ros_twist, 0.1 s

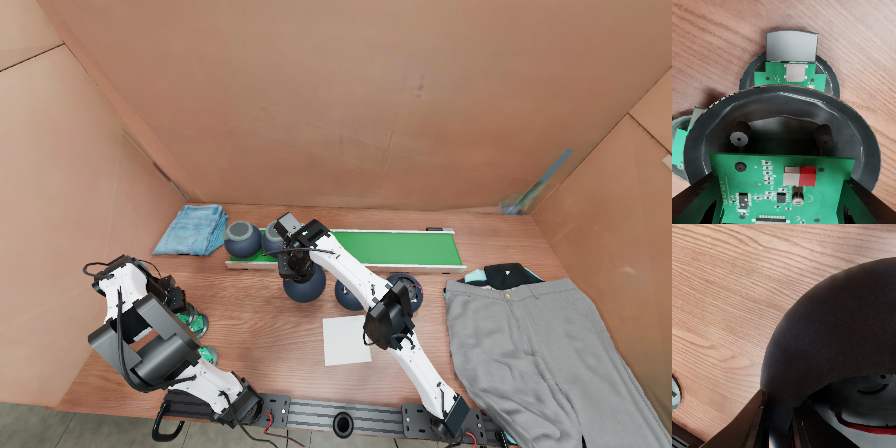R 321 187 156, -1 39 -92, 27 -88 -38, 13. L 197 499 116, -1 -1 -100, 52 -85 0, 56. Camera -46 13 850, 64 5 -76, 6 -100 -1

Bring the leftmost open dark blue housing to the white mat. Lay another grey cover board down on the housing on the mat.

right_twist: {linear: {x: 0.005, y: 0.009, z: 0.006}, angular: {x: 0.00, y: 0.00, z: 0.00}}
right_gripper: {position: 0.000}
left_twist: {linear: {x: 0.000, y: 0.000, z: 0.000}, angular: {x: 0.00, y: 0.00, z: 0.00}}
left_gripper: {position: 0.045}
